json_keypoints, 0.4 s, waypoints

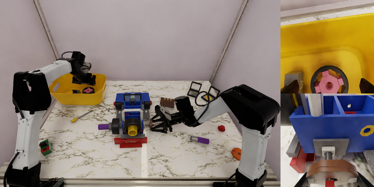R 282 -70 58, -7 94 -33, 100 4 -9, 58. L 574 340 108, 53 -2 -85, -11 -99 -5, 90. Camera -161 -1 647, 76 0 -65, 0 -100 1
{"right": {"points": [289.9, -183.5, 97.2, 243.2, -72.1, 61.2, 320.4, -68.9, 54.4]}, "left": {"points": [511.0, 342.9, 209.8, 568.1, 285.8, 105.4, 580.7, 394.8, 110.4]}}

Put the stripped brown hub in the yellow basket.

{"right": {"points": [284.3, -211.6, 99.6, 258.6, -99.5, 60.8, 295.2, -98.2, 57.6]}, "left": {"points": [511.6, 342.7, 209.9, 568.0, 285.1, 105.4, 580.9, 394.3, 110.2]}}
